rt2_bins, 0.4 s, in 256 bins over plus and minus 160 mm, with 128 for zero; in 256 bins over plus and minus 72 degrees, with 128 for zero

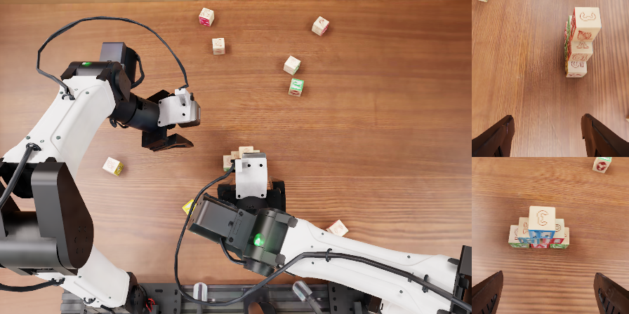R 223 4 114, 69 -3 -72, 3 -100 7, 74. L 337 136 111, 0 -64 -77, -100 -2 1, 59. Camera 64 30 787, 30 1 -95, -1 -100 -1

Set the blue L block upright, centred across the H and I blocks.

0 128 127 127 127 128 128 56 128 128 128 128 128 128 98
